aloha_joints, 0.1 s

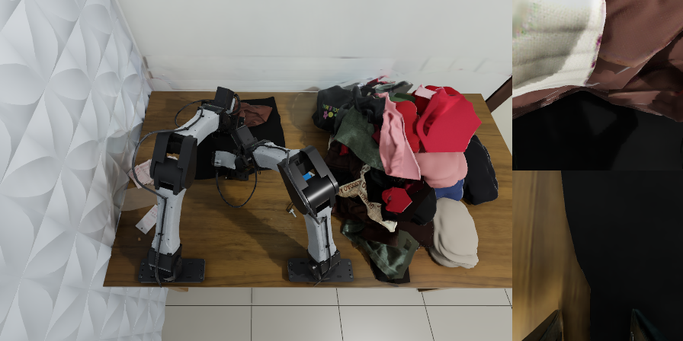R joints 33 116 72 -21 -23 -53, 341 68 25, 11 53 -84, 99 -2 11, 42. L joints -17 131 101 -30 -5 -7, 536 84 47, 50 -5 -87, -15 -99 -2, 98. Camera -130 -20 935, 47 -1 -88, 0 -100 1
[-0.290, 2.290, 1.763, -0.530, -0.094, -0.117, 1.00, 0.578, 2.033, 1.251, -0.364, -0.400, -0.923, 0.43]

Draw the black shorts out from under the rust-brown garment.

[-0.287, 2.311, 1.779, -0.528, -0.089, -0.099, 1.00, 0.567, 2.050, 1.246, -0.358, -0.415, -0.958, 0.42]
